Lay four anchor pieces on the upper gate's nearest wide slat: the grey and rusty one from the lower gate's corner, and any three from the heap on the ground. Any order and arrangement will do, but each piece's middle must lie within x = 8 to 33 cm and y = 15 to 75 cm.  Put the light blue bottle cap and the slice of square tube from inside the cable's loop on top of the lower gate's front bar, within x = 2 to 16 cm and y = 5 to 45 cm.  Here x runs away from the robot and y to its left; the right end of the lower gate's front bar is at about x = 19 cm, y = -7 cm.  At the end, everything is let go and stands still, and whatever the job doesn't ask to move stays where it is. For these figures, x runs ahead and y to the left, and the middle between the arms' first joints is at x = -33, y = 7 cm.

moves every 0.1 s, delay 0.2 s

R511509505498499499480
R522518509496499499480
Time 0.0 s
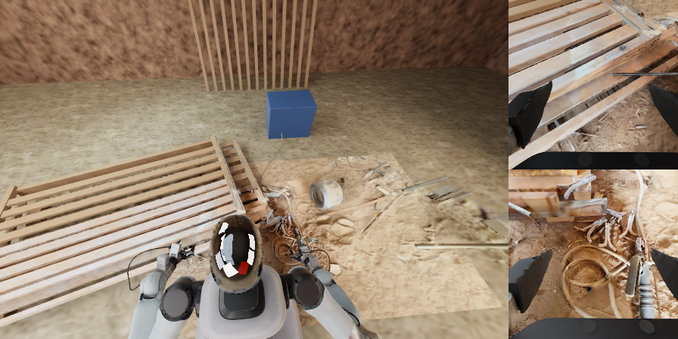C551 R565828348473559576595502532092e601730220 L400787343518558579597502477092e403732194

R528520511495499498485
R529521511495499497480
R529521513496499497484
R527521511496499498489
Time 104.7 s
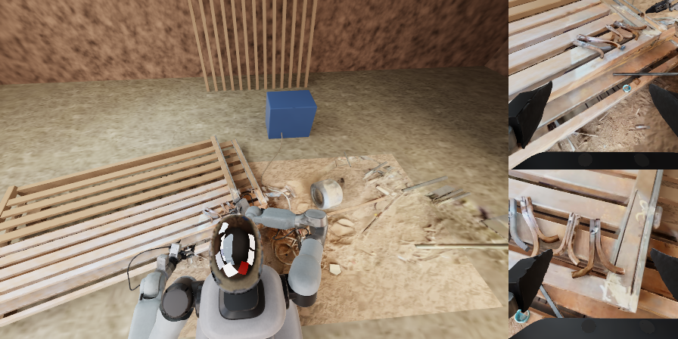C551 R462812415452567557578502563092e579732344 L400787343518558579597502477092e403732194

hold
hold
hold
hold
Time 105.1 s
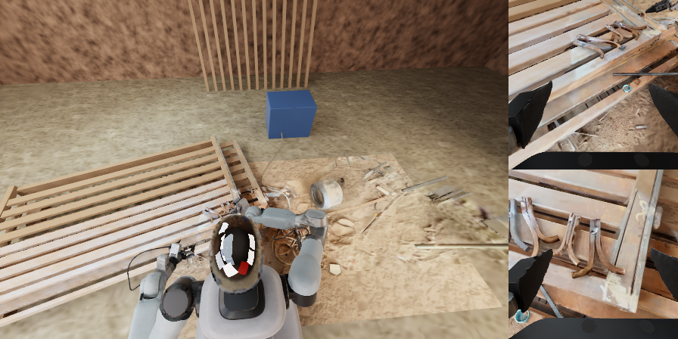C551 R462812415452566557578502563092e579732344 L400787343518558579597502477092e403732194

hold
hold
hold
hold
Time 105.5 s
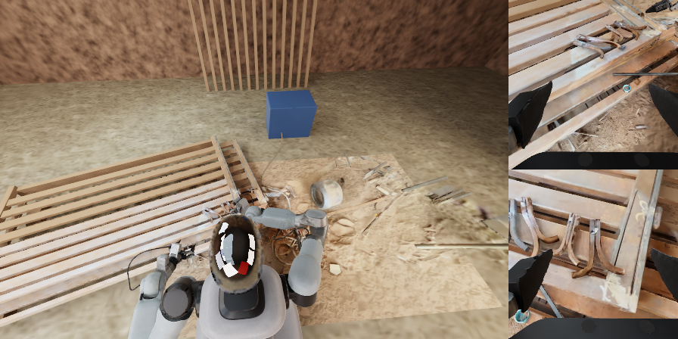C551 R462812415452566557578502563092e579732344 L400787343518558579597502477092e403732194

hold
hold
hold
hold
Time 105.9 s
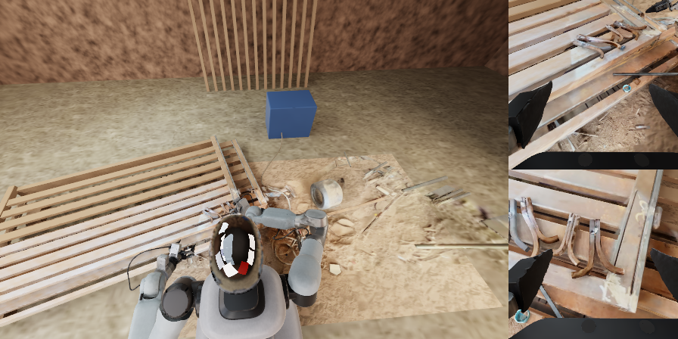C551 R462812415452566557578502563092e579732344 L400787343518558579597502477092e403732194

done
